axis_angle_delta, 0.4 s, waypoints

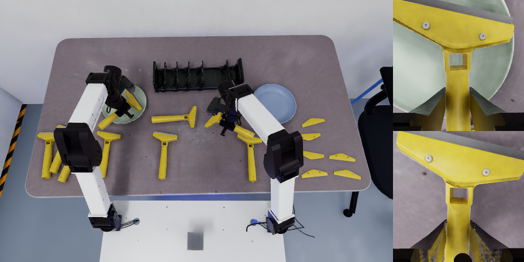R 381 -140 57, -1 1 -100, 88 -47 -2, 23. L 434 311 66, 6 7 -100, -67 -74 -9, 24. Camera 11 -6 964, 35 0 -94, 1 -100 0

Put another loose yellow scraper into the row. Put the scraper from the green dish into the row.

right position: -7.8 1.9 -0.1; rotation: 0.00 0.00 -1.00 43.8; gripper: 0.1
left position: -11.3 -4.4 -0.3; rotation: -0.19 -0.11 0.98 29.3; gripper: 0.1
